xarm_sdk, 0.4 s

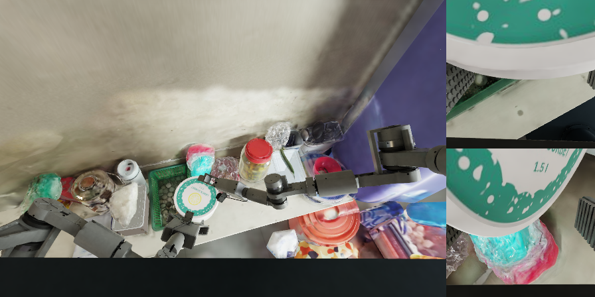R 436 60 188, 47 68 -56, 2 63 78, 79. L 308 119 135, 54 -3 -84, -27 -95 -13, 81. Base. Head 0 54. Camera 61 1 943, 58 0 -81, 0 -100 1
right.set_servo_cartesian([436.1, 60.4, 187.6, 126.0, 16.3, 157.1])
right.set_gripper_position(836)
left.set_servo_cartesian([308.4, 118.6, 134.8, -171.0, -31.4, -20.5])
left.set_gripper_position(850)
base.move(0.0, 0.0, 0.0)
head.move(0.0, 54.3)

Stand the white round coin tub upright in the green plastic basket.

right.set_servo_cartesian([447.1, 78.6, 187.9, 126.0, 16.2, 160.4])
right.set_gripper_position(847)
left.set_servo_cartesian([317.4, 129.1, 135.6, -171.1, -31.8, -17.3])
left.set_gripper_position(846)
head.move(0.0, 54.2)
